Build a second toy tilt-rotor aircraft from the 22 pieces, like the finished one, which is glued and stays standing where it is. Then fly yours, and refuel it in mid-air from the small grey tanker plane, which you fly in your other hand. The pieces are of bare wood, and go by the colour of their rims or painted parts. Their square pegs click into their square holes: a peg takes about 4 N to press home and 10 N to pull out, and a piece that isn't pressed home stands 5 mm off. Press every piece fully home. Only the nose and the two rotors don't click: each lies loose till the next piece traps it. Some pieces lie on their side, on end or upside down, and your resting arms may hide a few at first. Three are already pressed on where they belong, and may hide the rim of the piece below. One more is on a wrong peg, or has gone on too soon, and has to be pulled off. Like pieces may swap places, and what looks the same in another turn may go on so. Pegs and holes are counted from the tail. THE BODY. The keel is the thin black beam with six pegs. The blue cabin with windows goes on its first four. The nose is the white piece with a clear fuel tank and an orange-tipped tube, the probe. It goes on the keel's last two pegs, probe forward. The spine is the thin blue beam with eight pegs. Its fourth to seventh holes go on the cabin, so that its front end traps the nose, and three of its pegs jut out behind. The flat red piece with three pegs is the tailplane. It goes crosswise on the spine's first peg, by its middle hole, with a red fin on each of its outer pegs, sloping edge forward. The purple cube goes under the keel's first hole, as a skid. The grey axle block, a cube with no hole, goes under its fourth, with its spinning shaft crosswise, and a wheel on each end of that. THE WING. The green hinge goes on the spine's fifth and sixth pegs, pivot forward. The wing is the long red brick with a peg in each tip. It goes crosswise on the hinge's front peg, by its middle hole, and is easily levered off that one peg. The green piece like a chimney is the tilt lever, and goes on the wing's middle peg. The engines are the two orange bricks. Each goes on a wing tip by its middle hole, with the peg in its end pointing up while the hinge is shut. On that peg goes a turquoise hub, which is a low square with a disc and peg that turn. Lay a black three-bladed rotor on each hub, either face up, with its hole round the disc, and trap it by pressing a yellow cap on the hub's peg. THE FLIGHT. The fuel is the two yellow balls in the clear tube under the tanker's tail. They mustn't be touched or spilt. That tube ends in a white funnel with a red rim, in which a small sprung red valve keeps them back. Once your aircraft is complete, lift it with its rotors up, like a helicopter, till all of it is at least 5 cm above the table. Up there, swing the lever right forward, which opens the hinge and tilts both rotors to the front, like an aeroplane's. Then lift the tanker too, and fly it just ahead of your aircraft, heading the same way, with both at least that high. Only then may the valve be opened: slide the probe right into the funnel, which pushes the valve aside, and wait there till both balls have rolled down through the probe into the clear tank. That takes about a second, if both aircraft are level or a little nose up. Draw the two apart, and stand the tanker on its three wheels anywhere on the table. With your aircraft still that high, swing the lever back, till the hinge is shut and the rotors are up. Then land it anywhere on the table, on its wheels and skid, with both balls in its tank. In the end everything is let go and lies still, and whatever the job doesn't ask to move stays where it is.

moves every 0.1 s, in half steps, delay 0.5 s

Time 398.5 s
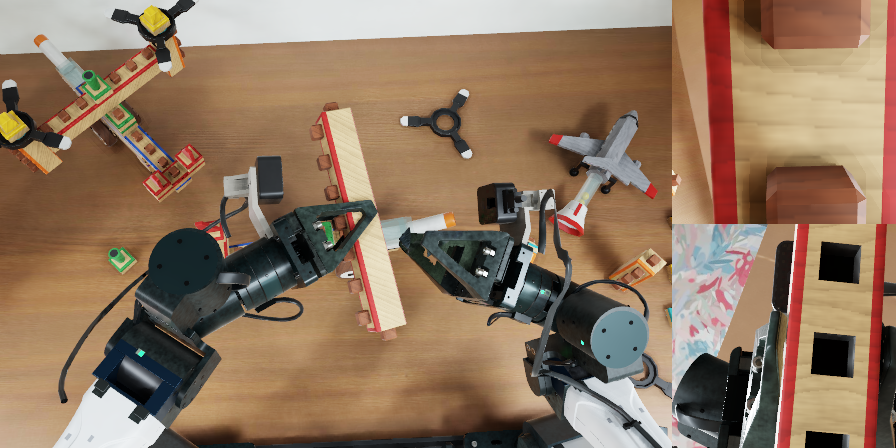C569 R519635301409469528477593528055 L506632309585508552522405479032

R500522498492498498500
R500520500492500498500
R500520500494500499500
R500516500
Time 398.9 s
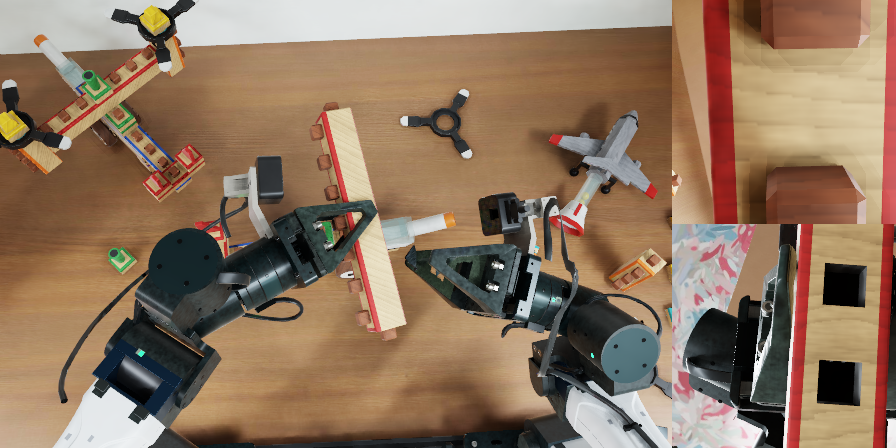C569 R520636296407471520476594525055 L506632309585508552522405478032

R500510502
hold
hold
hold
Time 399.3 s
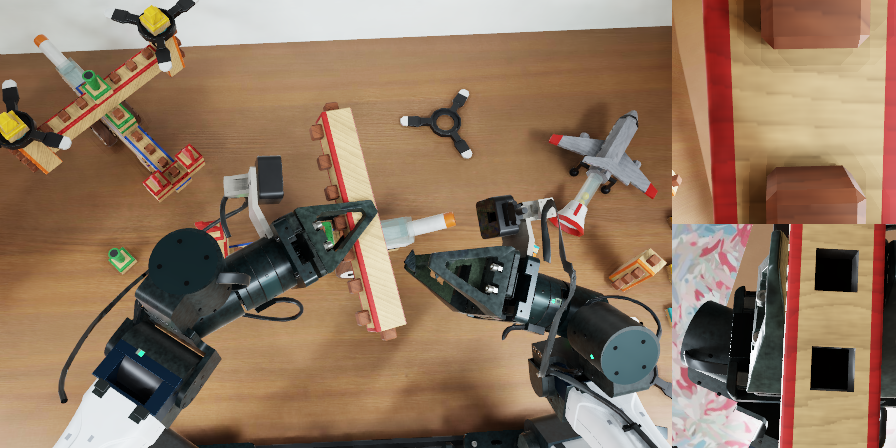C569 R520637296406472521476595522055 L506632309585508552522405478032

R509508506498502500500
R515514514494506499500
R517516514492504498500
R517510508494502499500
R514490511500504500500 L497500512498496501490
R512472517504508499500 L495502521495494503490
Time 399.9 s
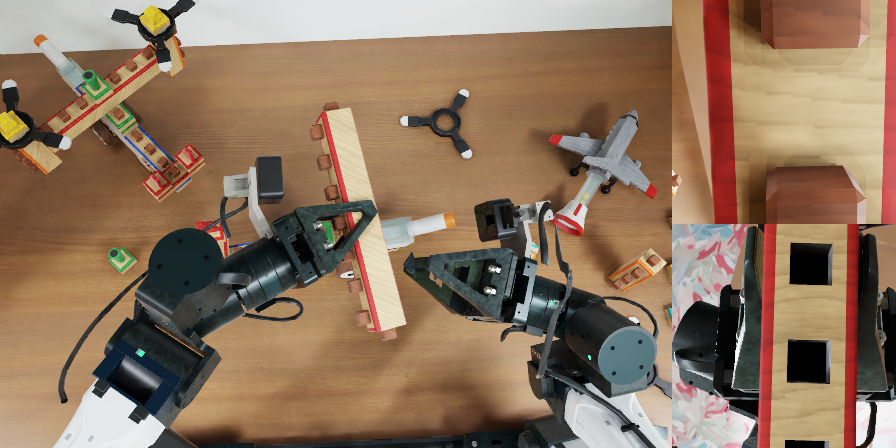C569 R520638296406472521476595522055 L506632309585508552522405478032

R515460542507518496500 L486510550484484508490
R520446564510530492500 L479514573474476512490
R526446574518540486500 L461518598467464517490
R533450580521550480500 L446522608460456519490
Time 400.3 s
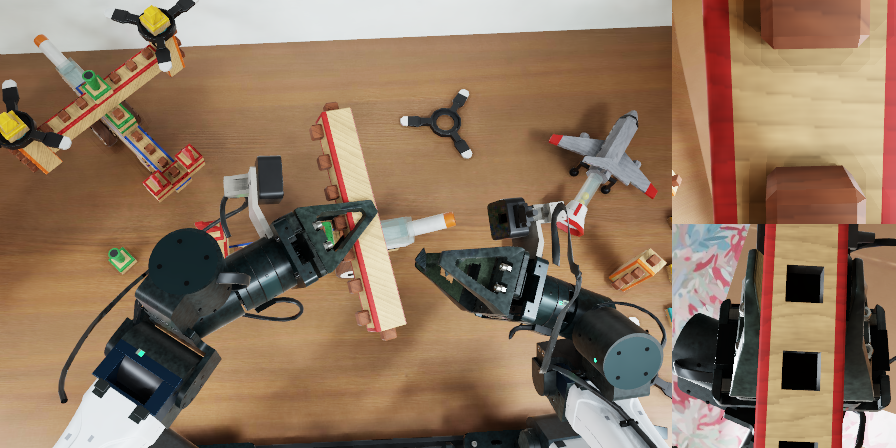C569 R523639298407472525478595523055 L506632310585508552522405479032

R536464574523550471500 L428540604453450526490
R540472567523550464500 L417550600450448529490
R540482550523542462500 L404554584449446531490
R538488538521536462500 L396554574451446534490
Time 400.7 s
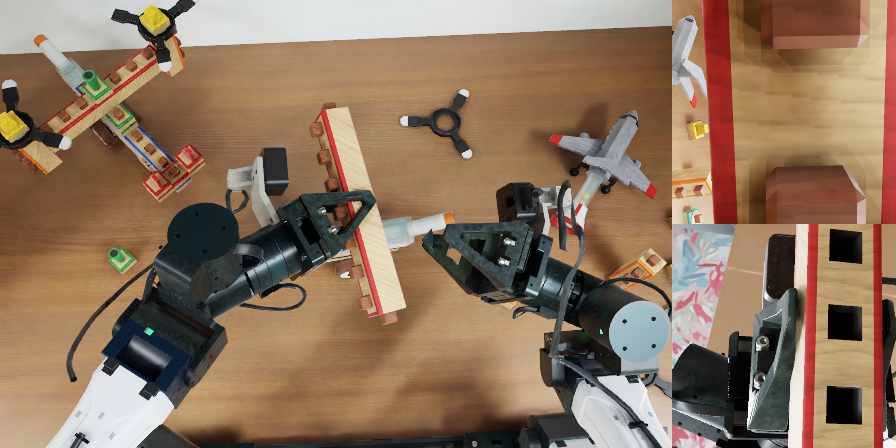C569 R526639307409480537485598514055 L505640318579525556533406496032

R531492526518528465500 L384554557451446536490
R526490520517520471500 L378552545450446538490
R520488519516514477469 L373546526449448541490
R514492520511512480469 L372542513449452541490
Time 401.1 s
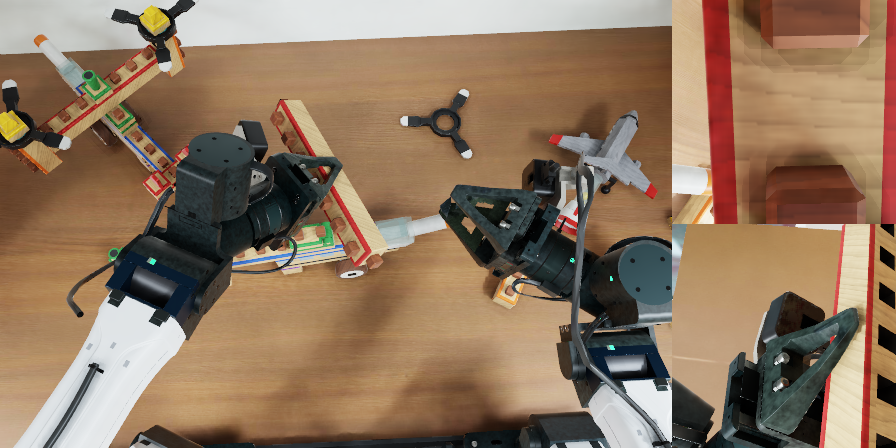C569 R530641316416495554501599510055 L494653331558556559546417532032

R516498528513512470485 L384528497454458540490
R520504538520512458500 L394520487460464538490
R529520544527510437500 L418508483470474530490
R536536548529508419500 L434500482478478526490
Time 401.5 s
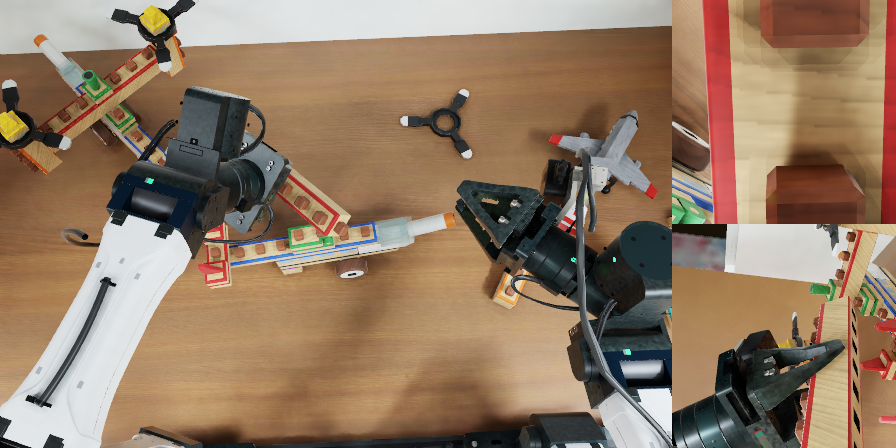C569 R534646319423509563519598509039 L474668336525588541548452573032

R544544541533500403500 L452494485485484519490
R551548537534492391500 L464492487490488514490
R556550525531478386500 L473490494496490509490
R558550516527468385500 L480490499499492506490
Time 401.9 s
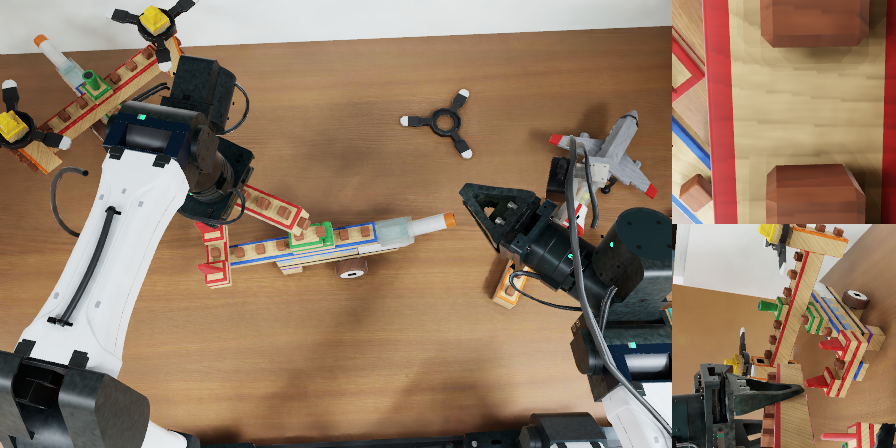C569 R537652322429523567536593507025 L458675332501599516542485590032

R556544505523454386500 L483490502499492506490
R558542497516444389500 L485490503499492504490
R556536489509434393500 L485490503499492504490
R557532483503426398500 L485492503499492504490
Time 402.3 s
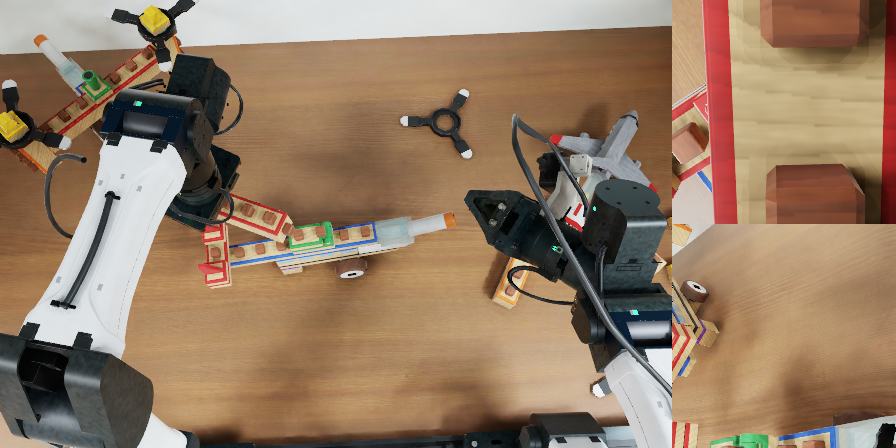C569 R544667326445553565575566509025 L454675329494599509539494592032

R555524476497420407500 L487494503499494504490
R553518474493416414500 L492498500
R547508476490420428500 L496498499
R542502477490424438500 L498500500
